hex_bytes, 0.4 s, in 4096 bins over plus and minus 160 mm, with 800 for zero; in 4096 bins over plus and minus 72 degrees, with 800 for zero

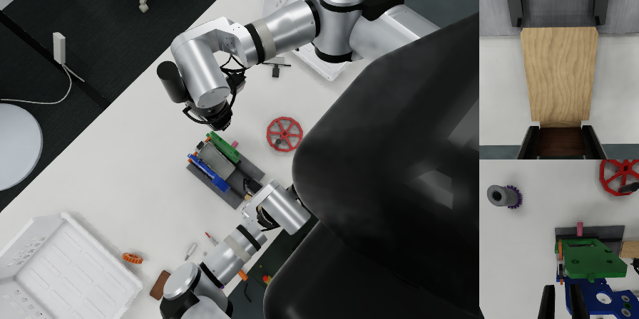R -77 694 247, -1 100 1, 77 1 -64, 17. L 107 888 12, 4 100 -3, 66 0 76, 44. Camera 932, 0 98 19, 100 0 0

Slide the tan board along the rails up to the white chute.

800800800800800800D2181280A84480980E7F3FFF
